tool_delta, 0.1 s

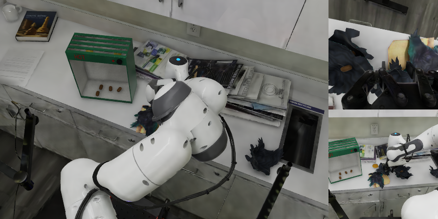R 23 1135 799, -8 100 -6, -97 -6 24, 50. Camera 1227, 0 80 60, 100 0 0

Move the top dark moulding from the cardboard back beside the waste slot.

R496505527501500500501
